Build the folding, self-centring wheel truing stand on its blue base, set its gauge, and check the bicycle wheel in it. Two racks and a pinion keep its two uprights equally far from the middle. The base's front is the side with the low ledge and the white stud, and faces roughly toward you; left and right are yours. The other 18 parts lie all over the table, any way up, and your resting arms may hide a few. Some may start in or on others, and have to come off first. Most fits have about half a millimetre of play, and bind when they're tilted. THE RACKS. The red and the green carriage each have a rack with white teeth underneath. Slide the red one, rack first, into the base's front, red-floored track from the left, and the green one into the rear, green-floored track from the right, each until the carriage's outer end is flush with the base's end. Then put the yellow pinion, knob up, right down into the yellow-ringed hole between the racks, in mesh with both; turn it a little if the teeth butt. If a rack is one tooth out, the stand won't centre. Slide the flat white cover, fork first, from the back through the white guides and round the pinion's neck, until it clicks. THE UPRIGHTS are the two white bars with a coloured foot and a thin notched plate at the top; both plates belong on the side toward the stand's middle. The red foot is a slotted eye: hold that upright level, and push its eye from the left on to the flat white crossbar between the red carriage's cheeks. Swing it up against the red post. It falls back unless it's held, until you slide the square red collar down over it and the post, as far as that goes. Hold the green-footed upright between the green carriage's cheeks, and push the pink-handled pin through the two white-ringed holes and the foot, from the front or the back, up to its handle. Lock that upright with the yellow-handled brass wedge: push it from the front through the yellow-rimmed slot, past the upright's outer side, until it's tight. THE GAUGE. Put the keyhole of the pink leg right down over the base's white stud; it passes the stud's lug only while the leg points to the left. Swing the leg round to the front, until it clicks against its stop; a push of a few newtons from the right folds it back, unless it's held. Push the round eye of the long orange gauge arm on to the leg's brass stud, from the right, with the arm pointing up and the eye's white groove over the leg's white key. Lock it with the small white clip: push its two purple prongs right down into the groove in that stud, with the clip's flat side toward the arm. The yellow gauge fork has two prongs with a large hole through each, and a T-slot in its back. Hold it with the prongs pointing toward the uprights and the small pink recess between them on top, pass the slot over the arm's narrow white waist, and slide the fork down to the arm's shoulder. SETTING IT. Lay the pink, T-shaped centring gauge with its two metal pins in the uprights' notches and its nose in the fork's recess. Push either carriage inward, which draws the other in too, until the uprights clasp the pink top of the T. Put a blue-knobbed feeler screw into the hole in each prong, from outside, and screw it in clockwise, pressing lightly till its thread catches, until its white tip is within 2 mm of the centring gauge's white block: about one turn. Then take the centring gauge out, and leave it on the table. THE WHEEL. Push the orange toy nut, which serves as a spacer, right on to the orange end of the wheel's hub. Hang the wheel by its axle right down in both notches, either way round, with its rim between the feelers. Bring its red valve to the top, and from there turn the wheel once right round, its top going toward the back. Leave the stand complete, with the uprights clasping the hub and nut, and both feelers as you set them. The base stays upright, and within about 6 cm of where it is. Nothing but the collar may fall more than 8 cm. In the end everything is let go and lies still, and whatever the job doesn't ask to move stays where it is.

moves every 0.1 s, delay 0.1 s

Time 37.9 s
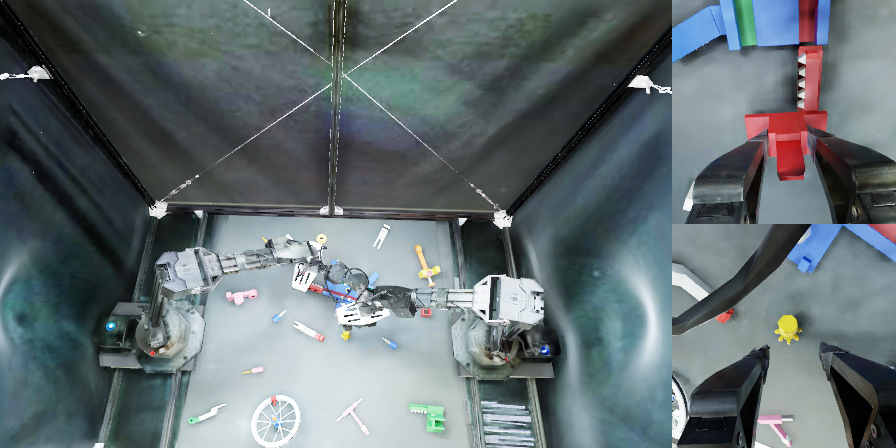C564 R523804309474596488594528521036 L488810350500600501468501405027

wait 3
L501499500500499501490
L501498499
L502498499
L502499500
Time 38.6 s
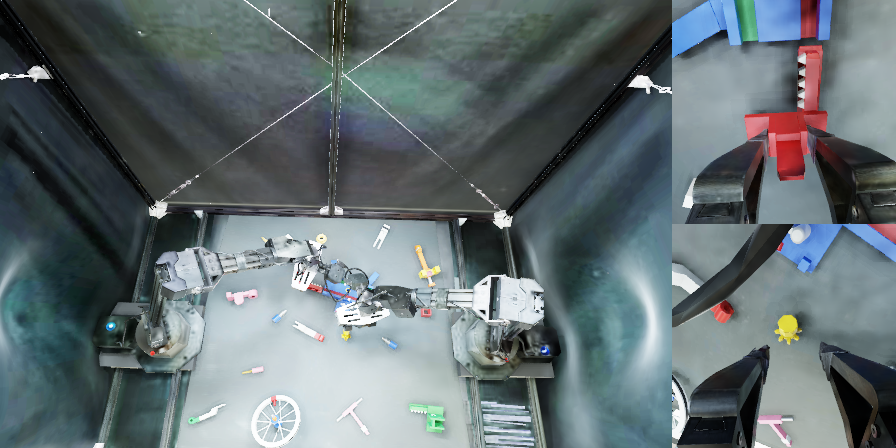C564 R523804309474596488594528521036 L488809350499600501468500405027

L503499499
L503500499
L502500500
L503499499
L502500499
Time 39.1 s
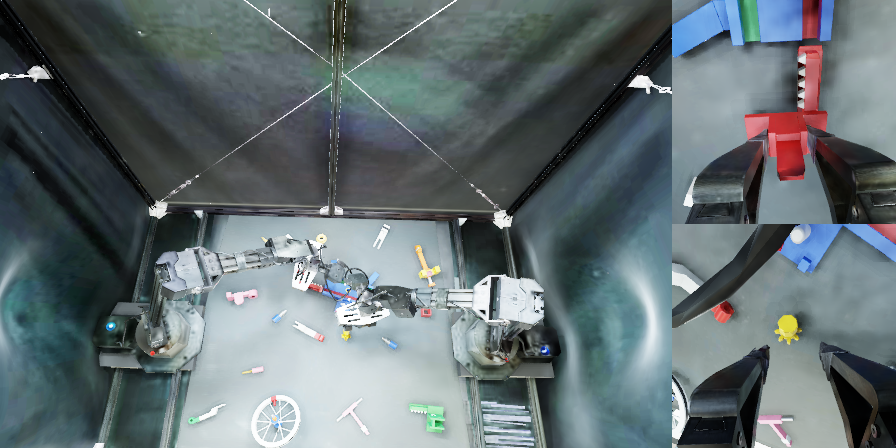C564 R523804309474596488594528521036 L488809350499600501469501405027

hold
L500502499
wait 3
L500502499
L500502499
L499502499
hold
L500502499
hold
hold
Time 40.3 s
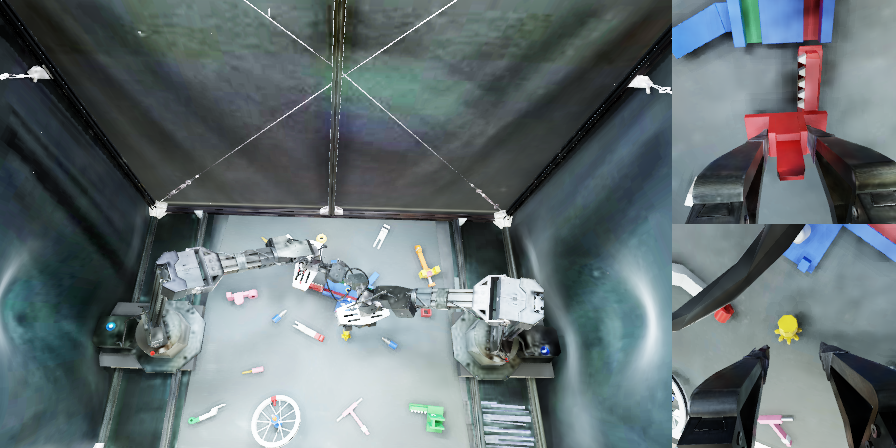C564 R523804309474596488594528521036 L488809350499600501469501405027

hold
hold
hold
L501500499
hold
L502500498
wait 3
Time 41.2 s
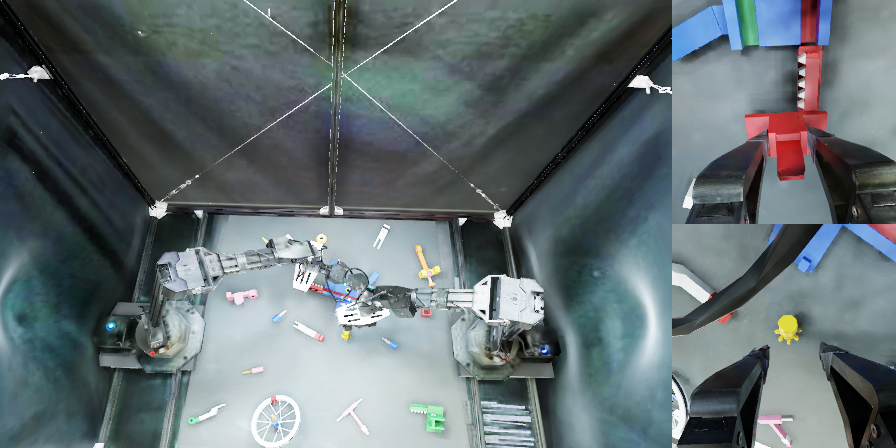C564 R523804309474596488594528521036 L489809350499600501469501405027

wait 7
L500500502500498500490
L498501502
L499500502
L499500502
hold
